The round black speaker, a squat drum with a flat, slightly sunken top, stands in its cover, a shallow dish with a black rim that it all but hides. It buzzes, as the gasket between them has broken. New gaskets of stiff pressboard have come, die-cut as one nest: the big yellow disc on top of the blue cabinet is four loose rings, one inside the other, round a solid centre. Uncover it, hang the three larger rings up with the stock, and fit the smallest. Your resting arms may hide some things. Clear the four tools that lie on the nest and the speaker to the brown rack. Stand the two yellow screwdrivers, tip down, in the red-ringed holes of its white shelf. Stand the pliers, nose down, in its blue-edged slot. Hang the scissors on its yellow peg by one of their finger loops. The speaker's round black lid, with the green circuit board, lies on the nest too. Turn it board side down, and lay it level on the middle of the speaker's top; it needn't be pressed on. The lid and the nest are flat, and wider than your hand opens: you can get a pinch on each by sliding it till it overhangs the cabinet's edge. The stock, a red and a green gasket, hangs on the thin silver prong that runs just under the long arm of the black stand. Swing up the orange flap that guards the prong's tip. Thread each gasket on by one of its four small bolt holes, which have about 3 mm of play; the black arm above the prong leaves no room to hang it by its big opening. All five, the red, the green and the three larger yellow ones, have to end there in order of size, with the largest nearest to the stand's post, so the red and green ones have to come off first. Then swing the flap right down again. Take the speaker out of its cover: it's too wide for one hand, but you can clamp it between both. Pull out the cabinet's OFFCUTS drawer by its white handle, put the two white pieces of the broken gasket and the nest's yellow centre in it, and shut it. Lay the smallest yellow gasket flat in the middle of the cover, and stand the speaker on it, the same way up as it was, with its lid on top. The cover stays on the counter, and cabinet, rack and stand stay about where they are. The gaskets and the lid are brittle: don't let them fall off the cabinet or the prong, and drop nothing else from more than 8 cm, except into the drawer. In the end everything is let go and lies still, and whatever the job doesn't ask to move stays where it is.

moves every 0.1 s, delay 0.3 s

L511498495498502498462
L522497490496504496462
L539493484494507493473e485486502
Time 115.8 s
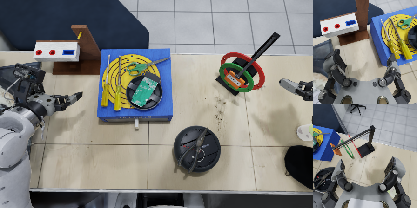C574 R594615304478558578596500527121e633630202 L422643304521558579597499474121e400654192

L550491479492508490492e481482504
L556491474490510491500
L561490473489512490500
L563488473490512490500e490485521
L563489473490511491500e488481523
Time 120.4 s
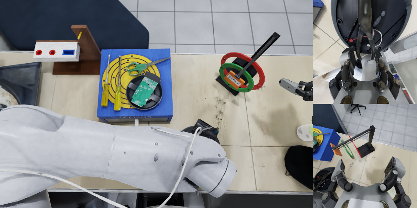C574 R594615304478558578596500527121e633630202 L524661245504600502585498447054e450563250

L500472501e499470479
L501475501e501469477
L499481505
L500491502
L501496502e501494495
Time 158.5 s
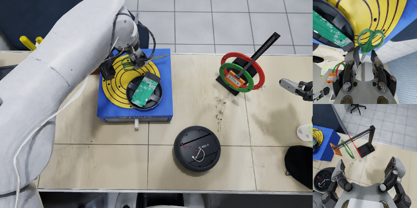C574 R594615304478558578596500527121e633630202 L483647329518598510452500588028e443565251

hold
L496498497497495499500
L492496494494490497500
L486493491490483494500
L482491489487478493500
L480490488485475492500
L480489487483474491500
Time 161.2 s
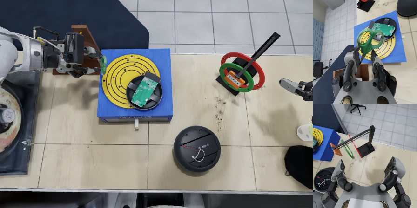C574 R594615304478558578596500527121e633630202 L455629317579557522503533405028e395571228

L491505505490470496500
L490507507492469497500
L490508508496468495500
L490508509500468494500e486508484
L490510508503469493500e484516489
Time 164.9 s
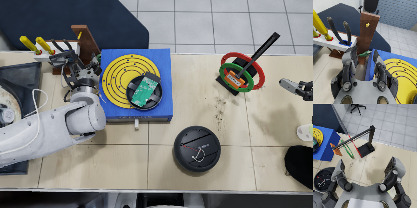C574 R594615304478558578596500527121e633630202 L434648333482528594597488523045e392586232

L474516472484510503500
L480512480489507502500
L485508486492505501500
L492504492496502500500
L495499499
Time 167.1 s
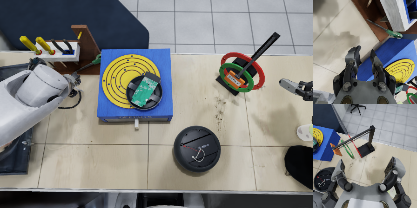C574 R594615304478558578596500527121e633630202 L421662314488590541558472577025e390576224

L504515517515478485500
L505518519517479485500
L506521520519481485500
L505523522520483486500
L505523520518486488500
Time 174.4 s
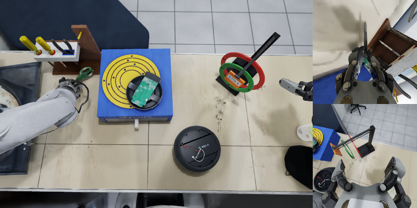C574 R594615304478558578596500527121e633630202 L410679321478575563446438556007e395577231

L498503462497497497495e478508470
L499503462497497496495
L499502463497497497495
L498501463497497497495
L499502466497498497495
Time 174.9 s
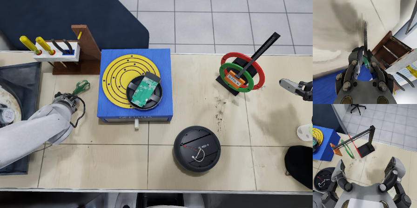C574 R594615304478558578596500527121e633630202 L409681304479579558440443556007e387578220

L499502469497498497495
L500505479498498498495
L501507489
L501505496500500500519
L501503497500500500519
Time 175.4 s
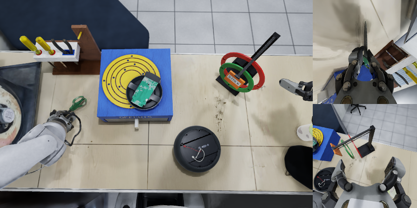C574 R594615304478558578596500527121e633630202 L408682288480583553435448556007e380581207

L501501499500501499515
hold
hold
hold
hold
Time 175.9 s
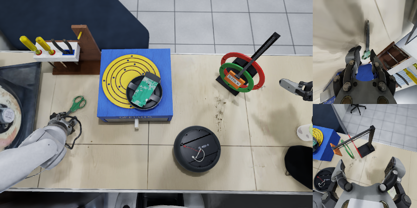C574 R594615304478558578596500527121e633630202 L408683286480583553435449556024e380582206

L502495496
L503489492
L504487491
L504487493
L503492496
L501497499
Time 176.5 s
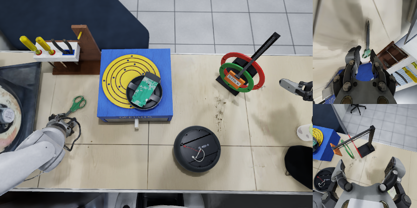C574 R594615304478558578596500527121e633630202 L408681284481583552435449556024e379582203

hold
hold
L501499501497505502524
L503497504495510504524
L503494509493516506515
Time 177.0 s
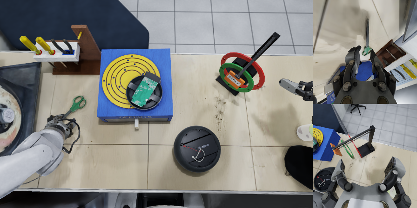C574 R594615304478558578596500527121e633630202 L409678283481583553435449556024e379580201

L504494510490521507500
L503493512490525508500
L503493512490528509500
L501495509490529509500
L501496508491529508500
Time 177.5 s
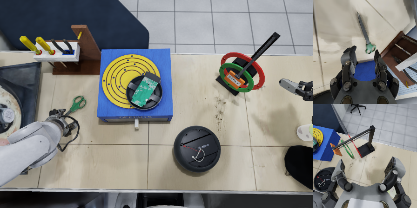C574 R594615304478558578596500527121e633630202 L411677285488588545458454578047e382574205

L500498506492529506500
L499499506492530506500
L498500504492530506500e512490514
L499500504493531505500
L498501502494531505500
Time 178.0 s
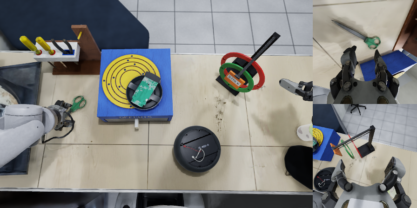C574 R594615304478558578596500527121e633630202 L413675289498594533512467594047e388565211

L498501502494531505500
L499501502494531505500
L498501502495531504500
L498501501495531504500
L496501501495531505500e521492520
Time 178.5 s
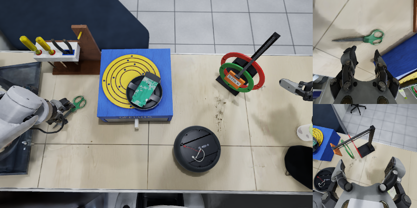C574 R594615304478558578596500527121e633630202 L413676290506598520564481574047e394562218

L497501502496532505500e521494520
L496501501496532505500
L496502502496531504500
L497502503496531504500
L497502504496532505500
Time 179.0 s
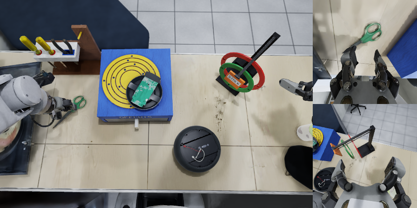C574 R594615304478558578596500527121e633630202 L413675291507599509596491526047e403559227

L498501505497532505500
L498502505498528504500
L498502504498525504500e515501512
L498502504498519503500e513500510
L498502503498513502500
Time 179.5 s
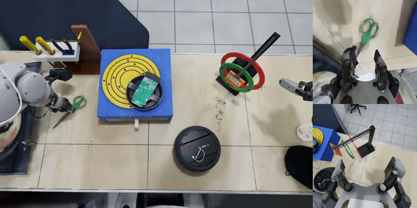C574 R594615304478558578596500527121e633630202 L411676292502600499595498470047e409559234

L499502501499506501500
hold
hold
hold
hold
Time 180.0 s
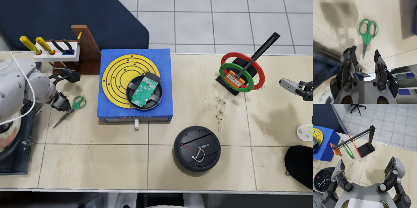C574 R594615304478558578596500527121e633630202 L410676294498600497585500448047e413560237

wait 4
L501508501500500500495
L501515502500500500495
L500518501
L500517501
L500516501
L499515500
L499511500
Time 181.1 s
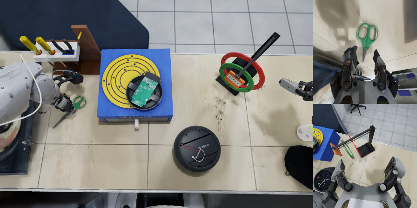C574 R594615304478558578596500527121e633630202 L411682294498600497585500447043e413563240

L499508500
L500504501
hold
hold
hold
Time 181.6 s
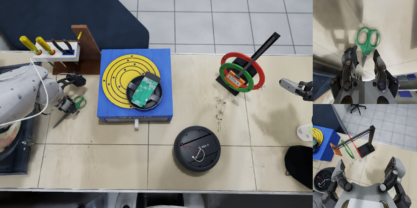C574 R594615304478558578596500527121e633630202 L411688294498600497585500447043e413566242

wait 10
L500502499
L500502499500500500495
L500502499500500500495
L500502498500500500490
L501502497499500499490
L501502497499500499490
L501502497499500499490
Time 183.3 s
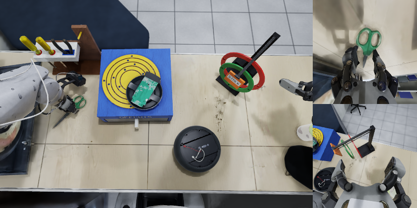C574 R594615304478558578596500527121e633630202 L410688295497600498585501447038e413567242

L501502497499500500490
L500502497499500500490
L500502497500500499490
L501502498500500499490
L500503497499499499490
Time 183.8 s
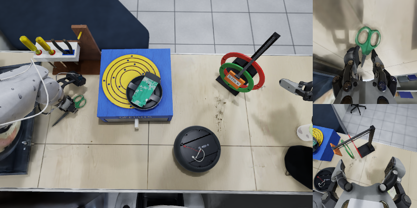C574 R594615304478558578596500527121e633630202 L410687295497600498585501447030e413567242

L500503497499499500490
L500503497499500500495
L500503497499500500495
L500493497499500500495
L500483498499500500505
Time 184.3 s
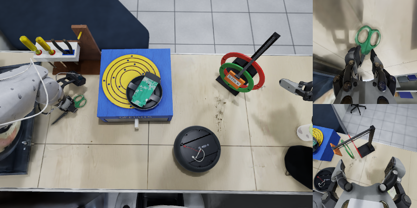C574 R594615304478558578596500527121e633630202 L410687295498600498585501447026e413566242

L500477500
L500477502
L500487500
L499495501
hold
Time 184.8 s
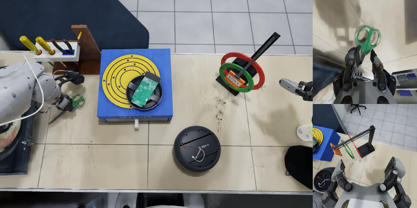C574 R594615304478558578596500527121e633630202 L411681294497600497585500447025e413563240

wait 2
L504494505504495497500
L509489510509492495500
L515482517514488494500
L519478520516486492500
L520477520518486492500
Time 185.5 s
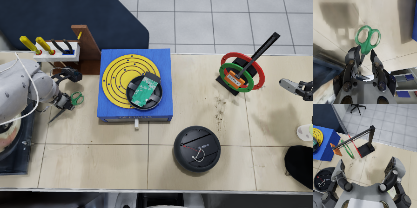C574 R594615304478558578596500527121e633630202 L412678296500600501587501450025e412561237

L519478520520485493500
L520479518520485493500
L519479517520486494500
L519480517521487494500
L518480517521488494500
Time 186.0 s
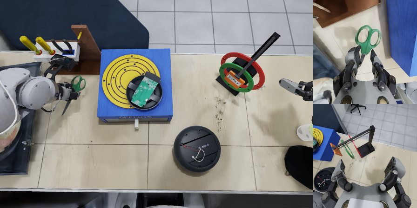C574 R594615304478558578596500527121e633630202 L420668307506594534597502476025e407555228

L517481517521488495500e494503496
L516481518522488495500e495507502
L515483517522490495500
L513484517522490495500
L512485519522490496500
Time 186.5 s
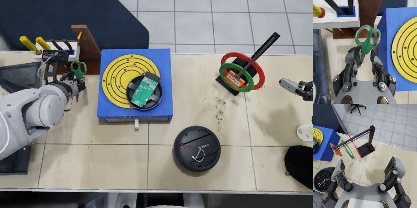C574 R594615304478558578596500527121e633630202 L427657318501572569600498501025e402556223

L512486520522491496500
L511488520523492497500
L509489521524493498500
L509493520522494499505
L509495520521495500505
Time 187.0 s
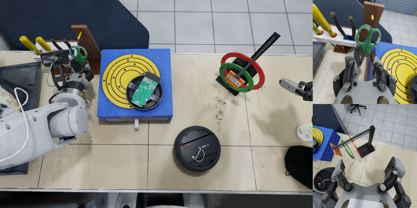C574 R594615304478558578596500527121e633630202 L432646329489536592598488516024e399567230

L508498515517496500500
L506501511512497500505
L504501506506499500500
L502501502501500500505
hold
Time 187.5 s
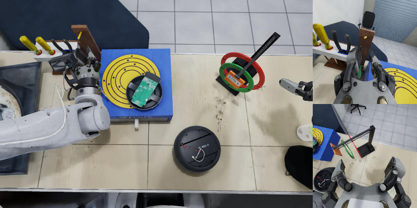C574 R594615304478558578596500527121e633630202 L435641338480500598596480520016e405582243

L501499500500500500505
hold
L501499500500500500505
hold
L501499500501500500505
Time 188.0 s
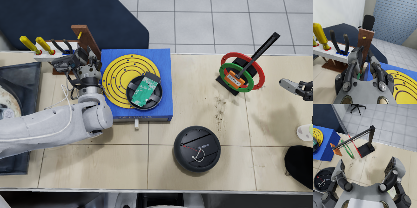C574 R594615304478558578596500527121e633630202 L435641339479497598596480520010e406584245

hold
L501501500500500500505
hold
L501500500500500500505
hold
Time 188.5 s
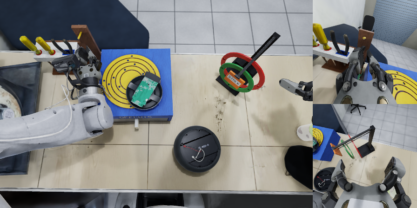C574 R594615304478558578596500527121e633630202 L436641339479497598596480520002e406585245

hold
L497505494495502501530
L495509489490503501530
L488512481484504502521
L486514475480506502505
L481516469476507503500
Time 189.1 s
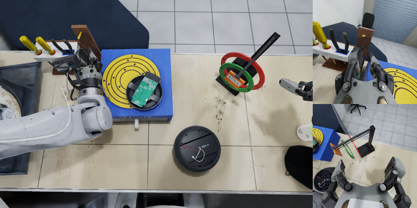C574 R594615304478558578596500527121e633630202 L436643338481502598596481519017e405582243

L479517466474507503500
L479516465473507503500
L480516466473508503500
L481513471477507504500
L482511475481505504500
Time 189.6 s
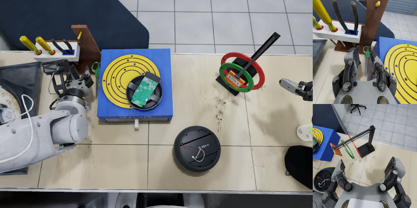C574 R594615304478558578596500527121e633630202 L429654323492543590599492513030e397568229

L487508483486504503500
L490506489490503502500
L494503495495501501500
L497500499e505495501
Le504497501
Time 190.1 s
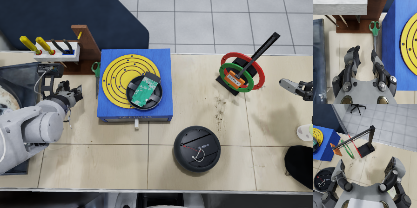C574 R594615304478558578596500527121e633630202 L422661309498573569600499503030e399556219

hold
hold
hold
L503505502498500496494
L508510504497500491494
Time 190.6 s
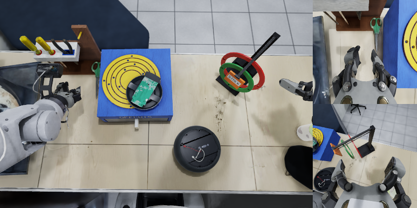C574 R594615304478558578596500527121e633630202 L421662308498574567600500503030e400554219

L512515506495500488495
L514518506494500486500
L515519508495500485500
L515521508494499485500
L512521509495499489500
L510521511497500493500
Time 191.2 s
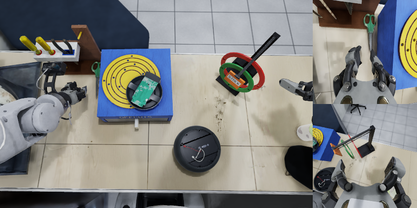C574 R594615304478558578596500527121e633630202 L427668311513578561598482503024e398559222

L507519510498500497500
L505517510
L504509506
L502504501
hold
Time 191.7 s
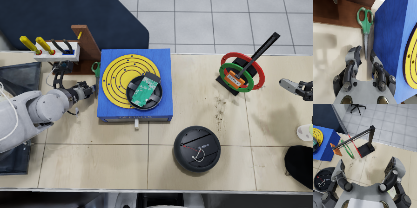C574 R594615304478558578596500527121e633630202 L432677316524579557595468505024e398568229

hold
L502505503
L504509507
L504512508
L504512508
L504511507
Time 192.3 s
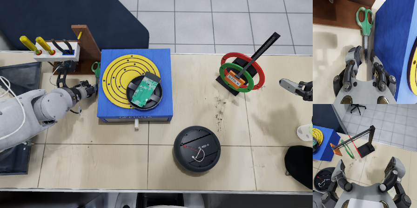C574 R594615304478558578596500527121e633630202 L433680318524579557595468505024e399570232

L504509506
L502505503500500499477
L501502501500500499477
L500500500500500500488
L500500500500500500493
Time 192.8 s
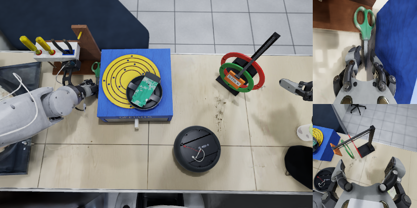C574 R594615304478558578596500527121e633630202 L435685321524579557595468505018e402573237

L500500500500500500493
L500500500500500500493
L497497493
L495495485
L491495477
L489497472
L487499470
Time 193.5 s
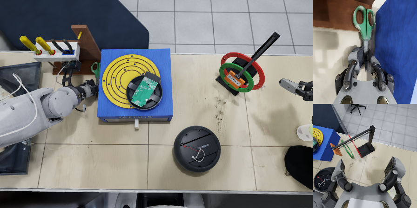C574 R594615304478558578596500527121e633630202 L434684320524579557595468504009e401573236

L486499470
L484499471
L483499472e491491480
L485499476e494491484
L486499479
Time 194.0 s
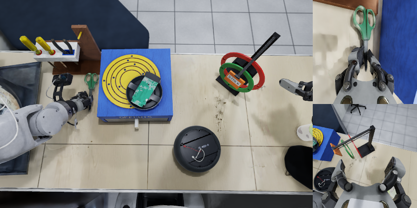C574 R594615304478558578596500527121e633630202 L429683306524579557595468504009e394569226

L492499488
L498500496
hold
hold
hold
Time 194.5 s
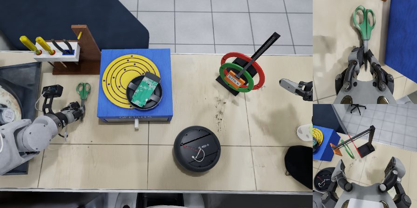C574 R594615304478558578596500527121e633630202 L423683296524579556595468505009e391566219

L505490504506498501493
L508479508511496502493
L514468512517495503493
L515462515521494504493
L519462516522496502493
L519464517522497502493
L516469519522499502493e500513513
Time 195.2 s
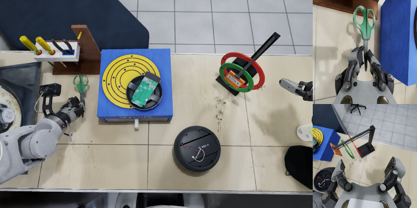C574 R594615304478558578596500527121e633630202 L425673301516567572596472505009e390566217

L515473521523501501493e502515518
L510479524523503501493
L508483526522505501493
L507489529521507501493
L507493530520508502493
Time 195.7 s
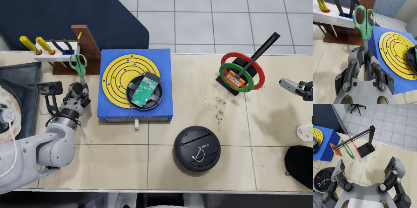C574 R594615304478558578596500527121e633630202 L433655312512531594597475496009e390572221

L504499524515506502493
L504502519511505501493
L502502510506503501493
L501502503
hold
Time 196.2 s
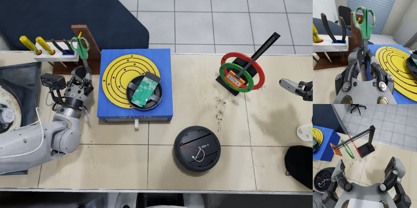C574 R594615304478558578596500527121e633630202 L436649325523497597596481477009e393582232

hold
hold
L501502506
L500505511
L500508513
L500509513
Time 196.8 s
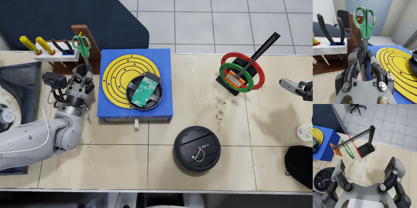C574 R594615304478558578596500527121e633630202 L436649327524494597595483475009e395585235

L500509511
L500509509
L500509508
L500508508e501510502
L500505505500500500529e499507500
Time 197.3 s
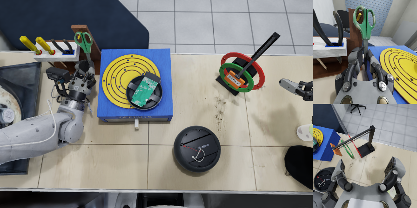C574 R594615304478558578596500527121e633630202 L436653333524494597595483475009e397588239

L498502501500499499529
L498501500500499500522
L498500500500500500506
hold
hold
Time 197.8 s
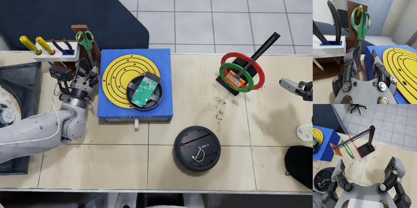C574 R594615304478558578596500527121e633630202 L437655335524494597595483475033e398591240

hold
hold
hold
hold
hold
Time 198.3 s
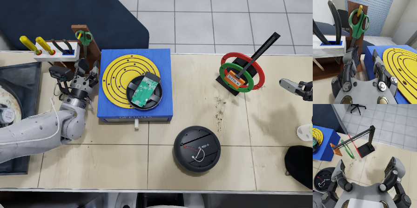C574 R594615304478558578596500527121e633630202 L437655335525494597595482475036e398591240

L498498490
L495497480
L502493476495501502540
L510489477491502504540
L530480486486504506540
L544479494481506509528
L558476498479510512516
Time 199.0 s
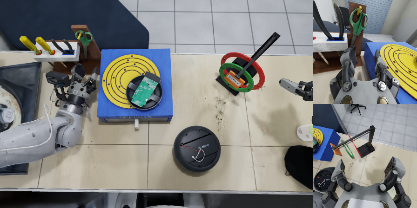C574 R594615304478558578596500527121e633630202 L436654328526500597595484475058e396586236

L561480498479511514506
L564484499480513515500
L566487499480515514500
L565489500481516514500
L564490501482517515500e558475512
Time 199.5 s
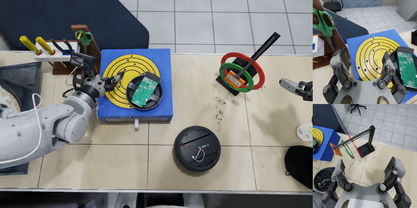C574 R594615304478558578596500527121e633630202 L460649324534542585594491467095e404563232

L557494502485516514500e556485514
L549496503489514513500
L536500502492510509500
L528501501494507507500
L514502500497503504500
